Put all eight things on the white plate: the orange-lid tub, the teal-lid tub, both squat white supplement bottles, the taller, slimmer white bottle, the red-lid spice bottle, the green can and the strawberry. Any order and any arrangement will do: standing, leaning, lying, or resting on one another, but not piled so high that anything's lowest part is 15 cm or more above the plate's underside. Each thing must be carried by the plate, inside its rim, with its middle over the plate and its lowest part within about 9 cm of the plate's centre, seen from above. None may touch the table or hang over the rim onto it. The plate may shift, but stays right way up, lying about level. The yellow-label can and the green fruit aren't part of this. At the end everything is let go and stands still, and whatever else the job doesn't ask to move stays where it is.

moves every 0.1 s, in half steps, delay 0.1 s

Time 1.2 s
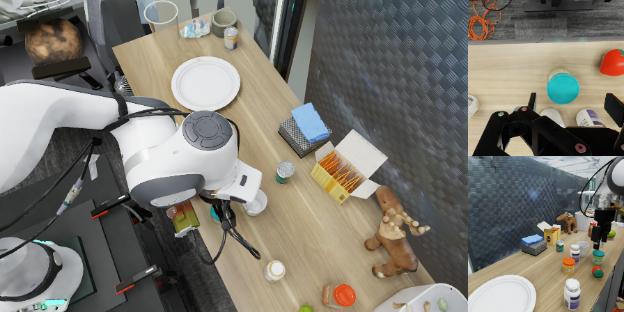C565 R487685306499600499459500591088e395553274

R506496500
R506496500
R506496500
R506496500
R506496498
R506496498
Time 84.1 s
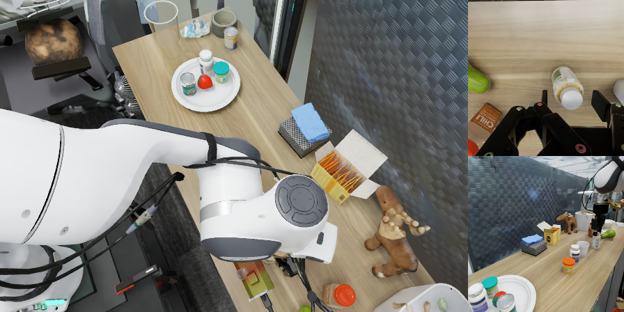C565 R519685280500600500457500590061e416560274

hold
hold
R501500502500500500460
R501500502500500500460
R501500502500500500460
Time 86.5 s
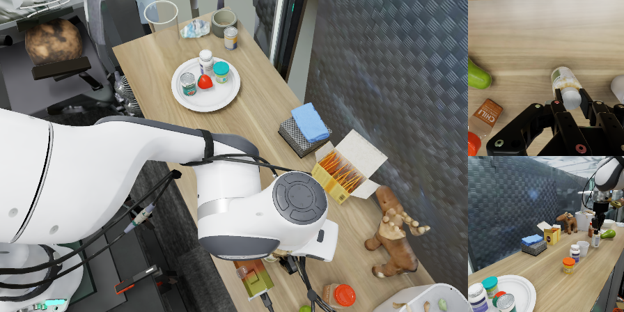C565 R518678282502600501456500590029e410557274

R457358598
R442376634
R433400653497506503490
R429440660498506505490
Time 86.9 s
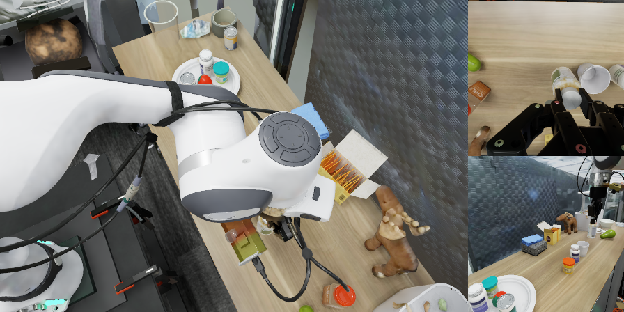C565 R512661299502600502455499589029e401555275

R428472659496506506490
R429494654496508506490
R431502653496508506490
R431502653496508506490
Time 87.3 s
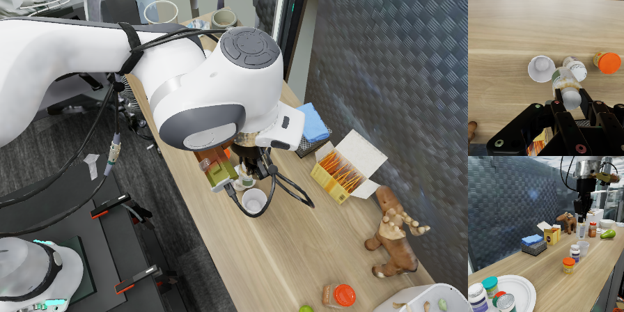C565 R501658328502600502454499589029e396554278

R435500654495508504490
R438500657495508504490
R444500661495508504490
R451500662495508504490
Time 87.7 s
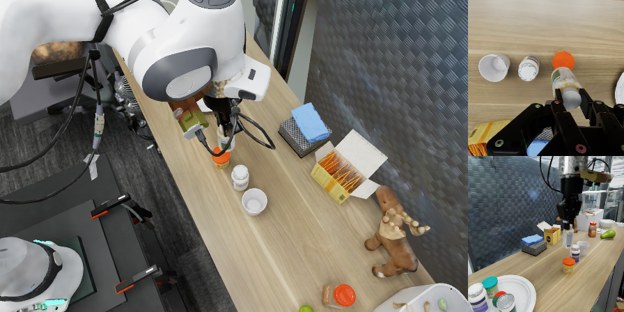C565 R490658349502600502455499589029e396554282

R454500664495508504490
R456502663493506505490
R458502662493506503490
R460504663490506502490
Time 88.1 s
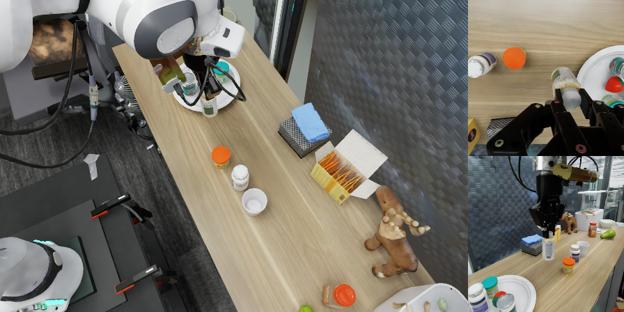C565 R479657375501600504455496589029e400556288

R461504665490506502490
R462504667490508502490
R462506669490508502490
R468510660490508502490
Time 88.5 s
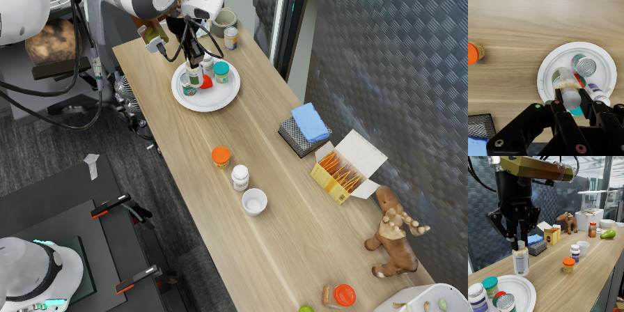C565 R469657399500600504454496589029e407561297

R471512653492508501490
R486526619491508499490
R498536589491508499490
R511532550489508500490
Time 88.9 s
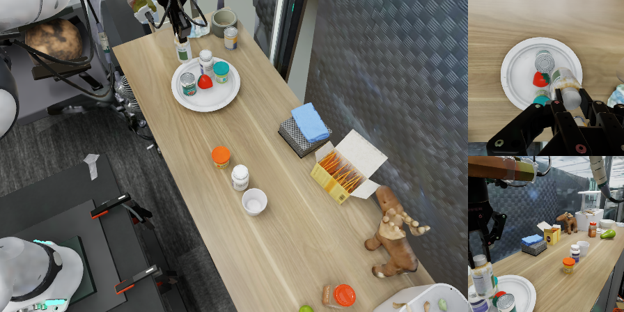C565 R462659419499600505454496589029e413568308

R518524525490508497490
R521512509490508497490
R519506504490508495490
R515502501490508495490
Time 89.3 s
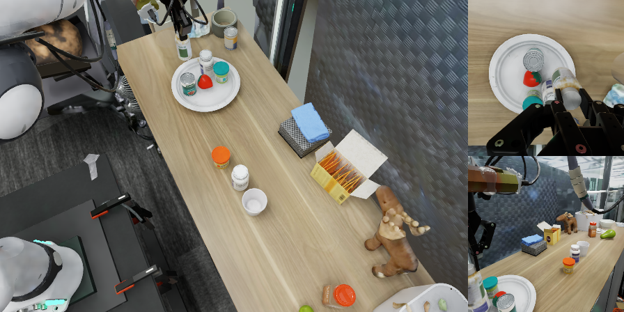C565 R462661421498600504455495589029e415571311

R515504499490506495490
R513506499490506495490
R513508499490506495490
R513508499490506495490
R513508499490506495490
R513508499490506495490
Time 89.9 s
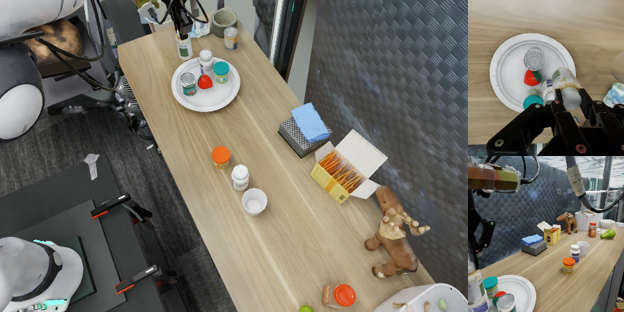C565 R463660421499600503455497589029e415571312

R510508505492506497490
R508506505495504498490
R508502503
R506500500
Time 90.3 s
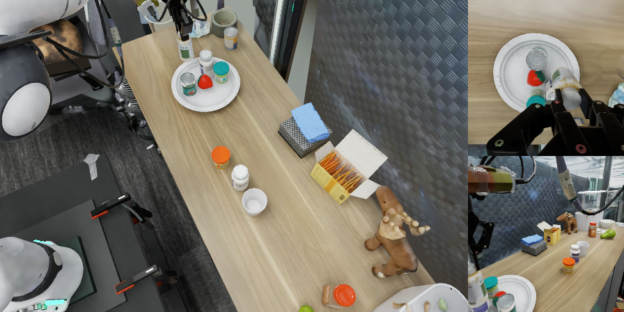C565 R463661422500600500457500590029e416572313

R506496498
R506496498
R506496498
R504498499
R504498499
R503500497
R503498497
R503498497
R503498497
R503498497
R505508496
R503518497
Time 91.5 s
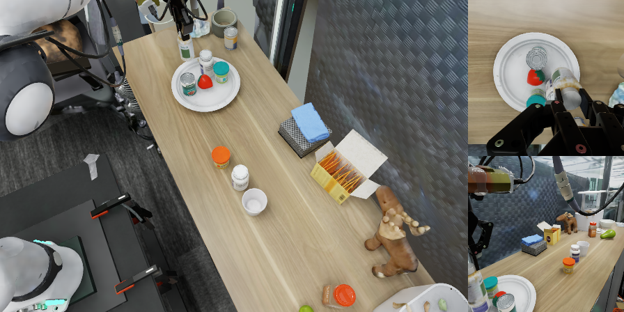C565 R464661422500600500457500590029e416573314

R503540497
R501558497
R502574499
R501580502
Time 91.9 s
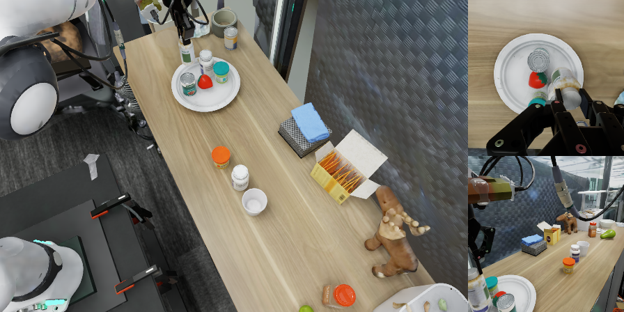C565 R464667421499600498457502590029e417575315

R501580504
R501574502506500498490
R501560502506500498490
R501550502506500498490
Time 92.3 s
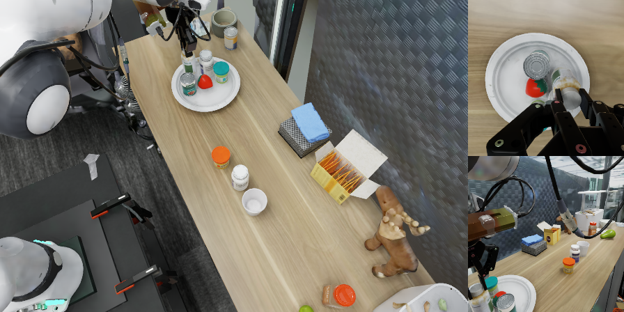C565 R464680421499600498457502590029e419578317

R501536502506502498490
R501526502505502496490
R501516502505500496490
R500508500505500496490
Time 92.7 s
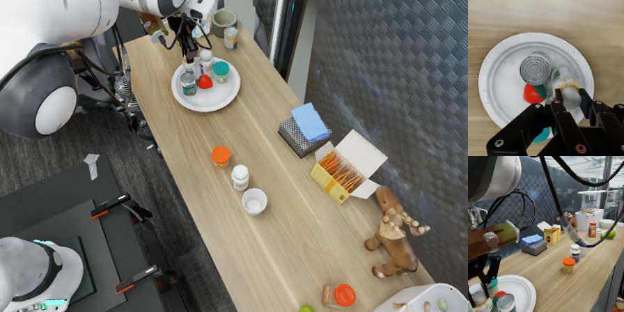C565 R464683421499600497457502590029e420579318

R500504500506500498490
R500504500506500498490
R502504499506500498490
R502504499506500498490
R500504500506500498490
R500504500506500498490
R500504500506500498490
R500504500506500498490
R500504500506500498490
hold
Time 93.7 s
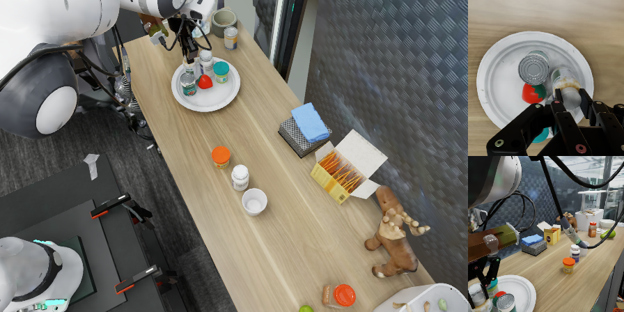C565 R464684422499600499457501590029e420579318

R498502494
R498502494
R498502494
R500502494
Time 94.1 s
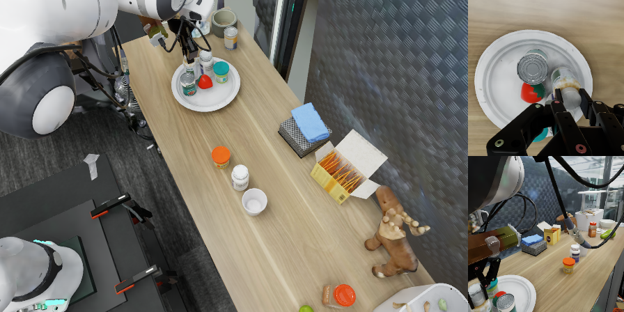C565 R464684422500600500457500590029e419578318

R500502494500500500540
R500502494500500500540
R500502494500500500540
R500498496498500501537
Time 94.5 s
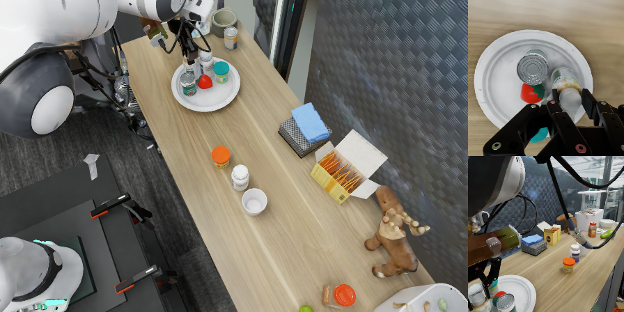C565 R464685422500600500457500590045e419578317

R499496496498500501528
R499494498500500500520
R499494498500500500511
R499494496
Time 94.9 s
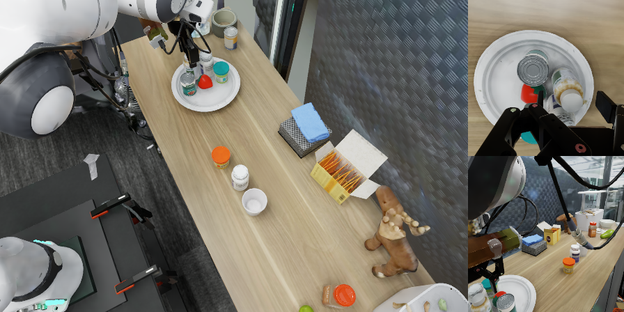C565 R464685422500600501457500590074e419578317

R499494496
R500494496
R500494496
R500492496
R500492496
R500492496
R500494496
R500478496
R500462496
R505434481498504501500
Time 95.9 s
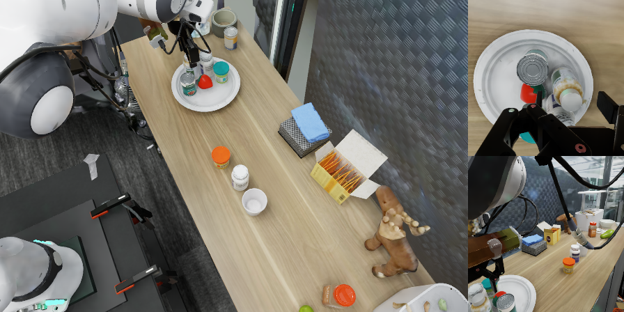C565 R464684422501600501457499590073e419577317

R510410464496508501500
R521420421495518504500
R531436385496526506500
R540464347497534508500
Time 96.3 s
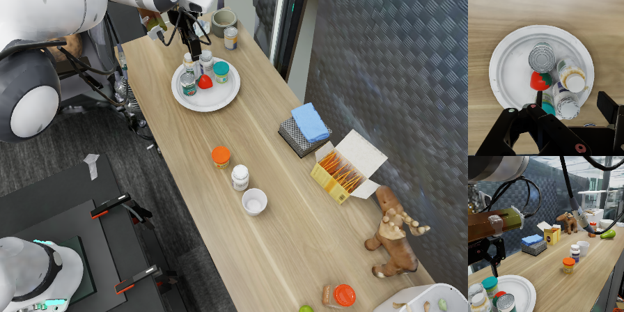C565 R469673416503600502463500593073e417572311

R544484324497540508500
R544492316498542507500
R541494319502542506500
R539494324503542503500
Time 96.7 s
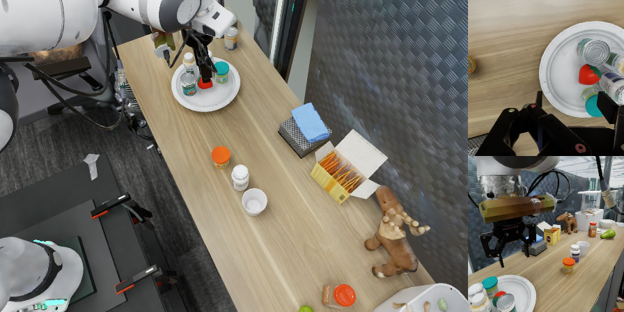C565 R480672390501600499482502598073e413564300

R538492327503542503500
R538492331503544503500
R538492333505544502500
R542492336505542502500
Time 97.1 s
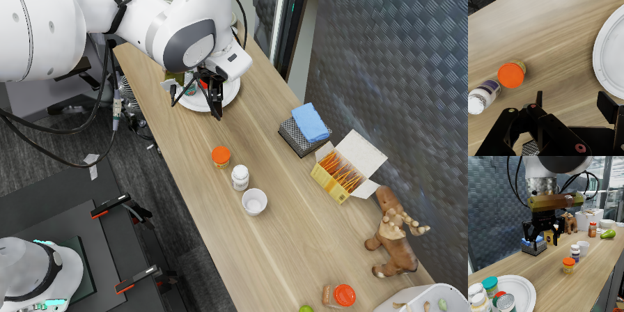C565 R490672362501600498504502600073e408559290

R543492340505542502500
R539504352505540502500
R538516365505538502500
R525530403505528502500
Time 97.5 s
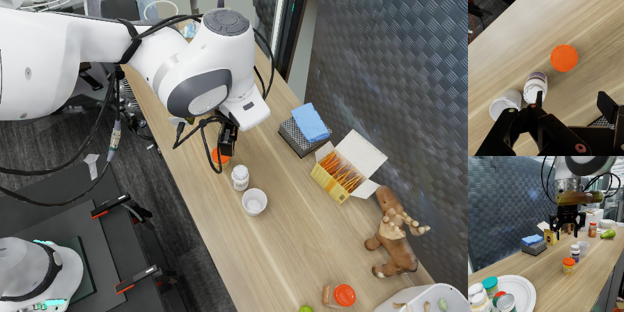C565 R499672336501600498525502597073e404556283

R516538436505522502500
R503528475505512502500
R498516501505506502500
R497506514503504503500
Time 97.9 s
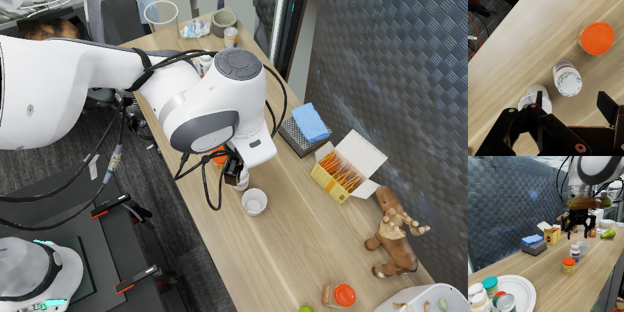C565 R501677326502600498533501594073e405556281

R500502517
R500500517
R500500517
R500500517
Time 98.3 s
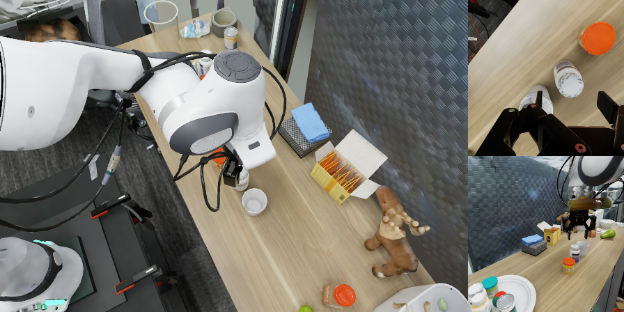C565 R500677326502600498534501594073e405556281

R500500517
R500500517
R500500517
R501500513
R504500509
R503500503
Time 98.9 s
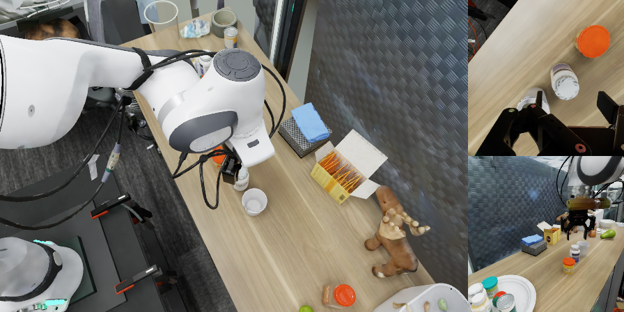C565 R500677328501600500534500594073e405556281

hold
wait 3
R506514498
R509530496
R507548497
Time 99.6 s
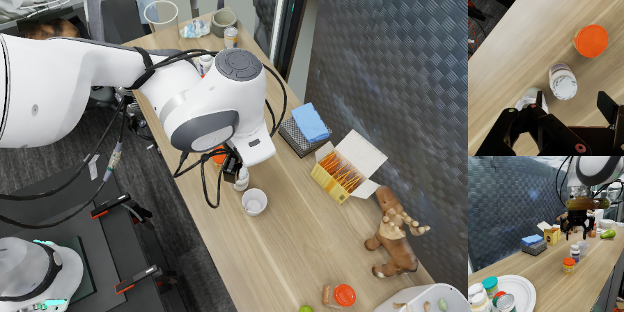C565 R500678328500600500534500594073e406557282

R509562496
R510560498
R507554497
R505534496
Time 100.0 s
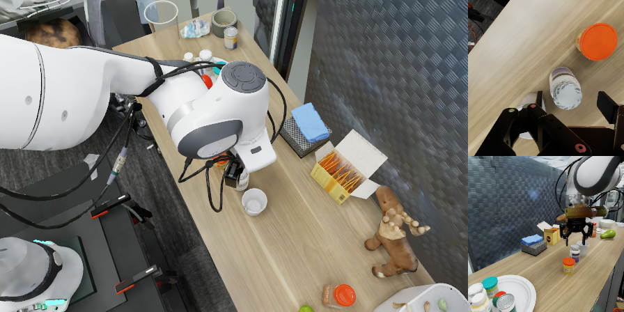C565 R501687329499600500535501594073e410558284

R505516496
R504504494
R504498494
R504498494
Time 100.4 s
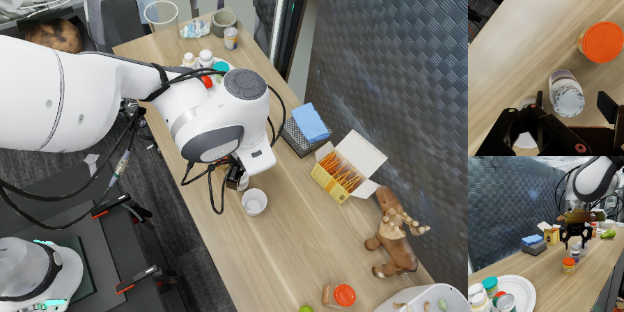C565 R501689329498600500535501594073e413559284

R504498494
R504498494
R502498493
R499498492
R497500493
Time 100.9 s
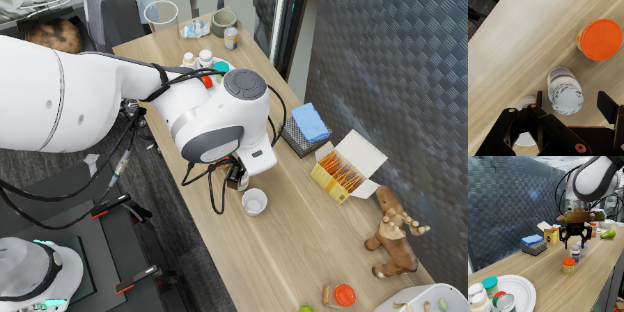C565 R502689329499600500535500594073e413559284

R497500493
R497500493
R497500493
R497500493
R495500493
R495500493
R497498493
R498498494
R498496494
R498496494
R498496494
R498496494
R498496494
R498496494
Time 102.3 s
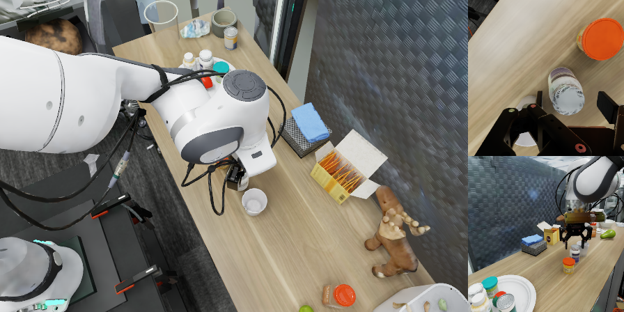C565 R502689329500600500534500594073e412559284

R498496494
R499498496
hold
hold
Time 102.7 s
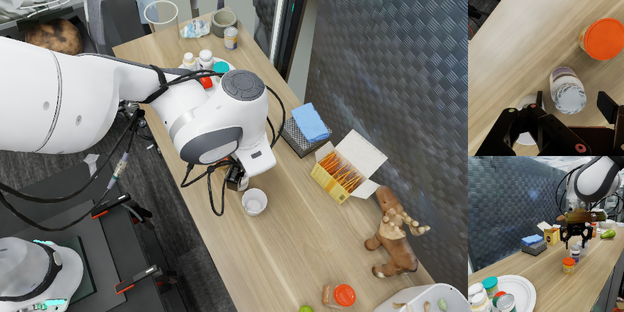C565 R501689328500600500534500594073e412559284

hold
hold
R500500500500500500460
R500500500500500500460
R500500500500500500460
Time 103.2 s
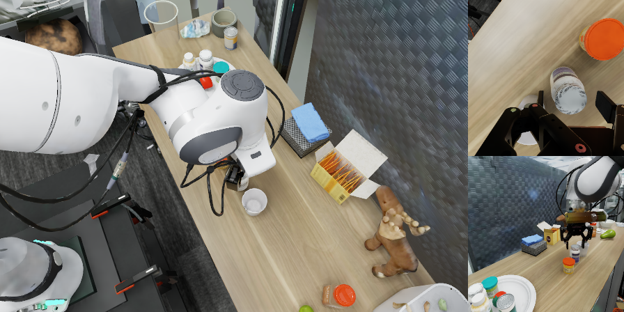C565 R501689328500600500534500594057e412559284

R500500500500500500460
R500500500500500500460
R500500500500500500460
R500500500500500500461
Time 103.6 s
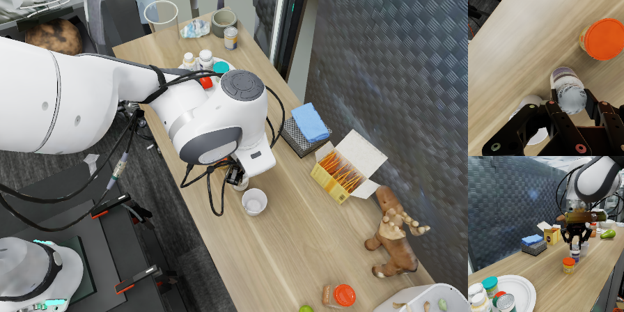C565 R501689328500600500534500594039e412559284

R500500500500500500461
R500500500500500500461
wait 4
R500486500
R500474500
R500438500
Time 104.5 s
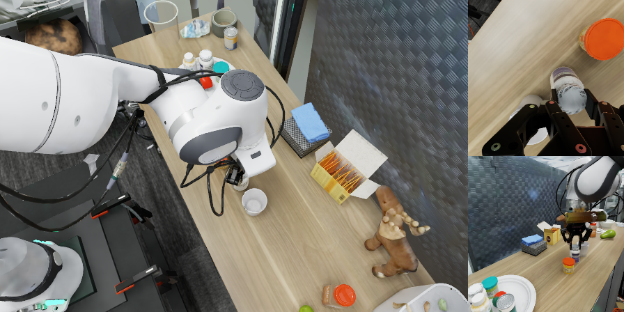C565 R502688328501600500534500594039e411559283

R498406501
R493390509
R489386521
R481416561
